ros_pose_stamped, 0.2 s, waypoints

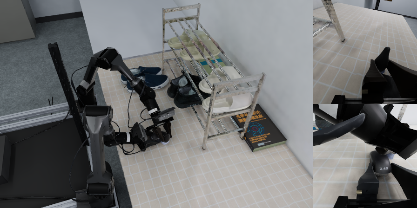R 271 -63 20, 91 3 -40, 3 -100 0, 51. L 329 -98 51, 19 -79 -59, -96 -28 7, 35. Camera 81 -788 1037, 19 67 -72, 96 -28 0
right_pose: {position: {x: 0.2709, y: -0.0635, z: 0.0197}, orientation: {x: -0.838, y: -0.015, z: -0.546, w: 0.007}}
right_gripper: {position: 0.0508}
left_pose: {position: {x: 0.3289, y: -0.0978, z: 0.0511}, orientation: {x: 0.721, y: -0.523, z: 0.346, w: 0.296}}
left_gripper: {position: 0.0351}

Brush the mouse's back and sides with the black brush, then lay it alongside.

right_pose: {position: {x: 0.2710, y: -0.0636, z: 0.0197}, orientation: {x: -0.838, y: -0.014, z: -0.546, w: 0.007}}
right_gripper: {position: 0.0107}
left_pose: {position: {x: 0.3240, y: -0.1111, z: 0.0626}, orientation: {x: 0.727, y: -0.522, z: 0.333, w: 0.297}}
left_gripper: {position: 0.0000}
